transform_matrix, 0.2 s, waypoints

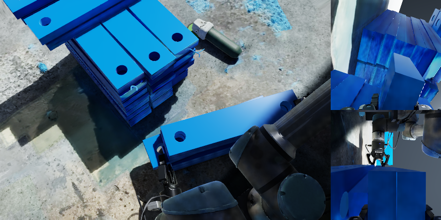R 212 -623 179, 28 96 1, -1 0 100, 69. L 334 -128 119, 91 -41 0, 13 28 95, 42. Camera 121 13 1100, 34 -24 -91, -57 -82 0
right matrix: -0.959 -0.007 0.284 0.212 0.284 -0.004 0.959 -0.623 -0.006 1.000 0.005 0.179; gripper: 0.069
left matrix: 0.384 0.130 0.914 0.334 0.869 0.284 -0.406 -0.128 -0.313 0.950 -0.004 0.119; gripper: 0.042

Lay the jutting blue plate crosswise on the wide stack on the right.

right matrix: -0.959 -0.006 0.284 0.213 0.284 -0.017 0.959 -0.618 -0.001 1.000 0.018 0.180; gripper: 0.028
left matrix: 0.390 0.135 0.911 0.333 0.859 0.302 -0.412 -0.129 -0.331 0.944 0.002 0.125; gripper: 0.004
